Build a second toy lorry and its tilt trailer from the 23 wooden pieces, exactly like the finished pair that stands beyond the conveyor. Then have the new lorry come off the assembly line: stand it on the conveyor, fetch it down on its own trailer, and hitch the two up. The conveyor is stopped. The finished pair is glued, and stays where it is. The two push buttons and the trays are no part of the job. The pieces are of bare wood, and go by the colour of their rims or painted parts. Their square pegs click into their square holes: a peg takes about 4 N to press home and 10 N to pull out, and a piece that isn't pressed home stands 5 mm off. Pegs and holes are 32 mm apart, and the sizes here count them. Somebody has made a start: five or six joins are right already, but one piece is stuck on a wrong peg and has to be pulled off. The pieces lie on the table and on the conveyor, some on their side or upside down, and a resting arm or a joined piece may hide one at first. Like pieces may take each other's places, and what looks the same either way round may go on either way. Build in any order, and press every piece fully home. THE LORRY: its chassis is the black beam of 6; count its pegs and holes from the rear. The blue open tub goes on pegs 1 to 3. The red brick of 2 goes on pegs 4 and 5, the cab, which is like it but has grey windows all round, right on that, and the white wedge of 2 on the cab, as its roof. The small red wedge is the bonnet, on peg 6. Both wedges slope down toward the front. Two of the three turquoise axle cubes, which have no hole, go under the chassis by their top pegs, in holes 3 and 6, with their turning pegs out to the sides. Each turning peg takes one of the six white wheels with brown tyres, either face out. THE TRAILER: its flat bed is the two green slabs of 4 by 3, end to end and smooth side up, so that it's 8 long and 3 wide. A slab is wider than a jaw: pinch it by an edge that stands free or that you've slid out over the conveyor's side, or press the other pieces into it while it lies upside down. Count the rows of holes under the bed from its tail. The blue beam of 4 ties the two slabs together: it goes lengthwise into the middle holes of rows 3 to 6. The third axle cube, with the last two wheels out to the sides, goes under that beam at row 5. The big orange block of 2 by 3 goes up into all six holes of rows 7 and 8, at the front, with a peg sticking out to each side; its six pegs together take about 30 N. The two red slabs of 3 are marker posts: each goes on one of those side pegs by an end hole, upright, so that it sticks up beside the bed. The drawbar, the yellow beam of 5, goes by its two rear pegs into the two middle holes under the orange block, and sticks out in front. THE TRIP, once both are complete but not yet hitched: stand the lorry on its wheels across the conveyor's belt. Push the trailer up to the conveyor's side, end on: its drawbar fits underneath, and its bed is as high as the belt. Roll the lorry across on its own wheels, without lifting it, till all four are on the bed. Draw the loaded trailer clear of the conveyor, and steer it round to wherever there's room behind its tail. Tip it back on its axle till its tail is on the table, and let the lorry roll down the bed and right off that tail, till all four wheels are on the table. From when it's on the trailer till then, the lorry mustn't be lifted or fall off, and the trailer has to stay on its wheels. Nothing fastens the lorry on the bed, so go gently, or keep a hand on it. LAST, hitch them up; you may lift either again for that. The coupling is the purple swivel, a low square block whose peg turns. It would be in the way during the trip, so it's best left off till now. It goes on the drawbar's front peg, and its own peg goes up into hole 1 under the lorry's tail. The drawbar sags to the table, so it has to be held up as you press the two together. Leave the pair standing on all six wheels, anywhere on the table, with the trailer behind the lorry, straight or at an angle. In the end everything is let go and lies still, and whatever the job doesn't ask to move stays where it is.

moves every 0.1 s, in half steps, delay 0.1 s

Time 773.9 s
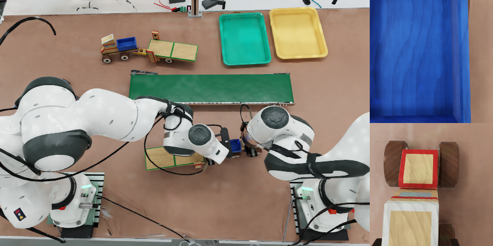C572 R553733302499600501515502401055e627585262 L520754297518598503515500401048e423612288

R502494498 L494494496
R502492498 L494492496
R502494498 L496488498
R502486498 L496478500
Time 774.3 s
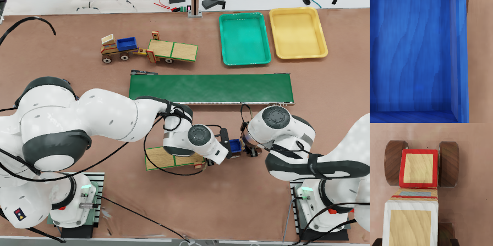C572 R553732302498600502515502401055e628585261 L519754296518598503515500401048e422611287

R502478498 L494470500
R502454498 L490450500
R502432498 L484432500
R504404498 L476406500
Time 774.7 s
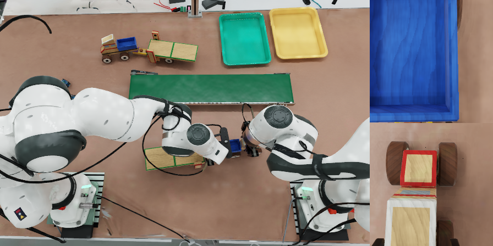C572 R553729302498600502515502401055e632585259 L519750296518598502515500401048e420609287

R502384500 L470388502
R510370502 L460376501
R518364502 L452370501
R528374504 L446380499
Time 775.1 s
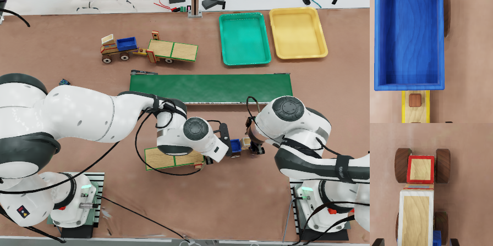C572 R556712302499600502514502401055e647586251 L515732295518598501515499401048e410599281

R534386504 L444392499
R528416504 L454418501
R518440504 L466440504
R506466502 L482464506
